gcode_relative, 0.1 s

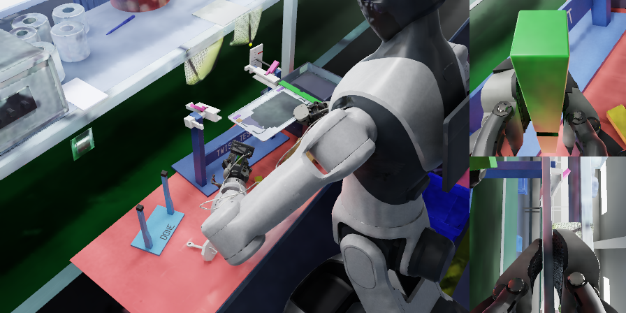R 269 3 297, 60 80 0, 0 0 100, 7. L 385 126 148, 60 -79 -8, -78 -56 -29, 14. Camera -311 890 1140, 49 -52 -69, -73 -69 0

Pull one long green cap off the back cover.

T1 G91 G1 X0.0 Y0.0 Z0.0 A0.0 B0.0 C0.0 S0.0
T2 G91 G1 X0.4 Y-2.5 Z-4.8 A-0.8 B2.4 C0.7 S0.0
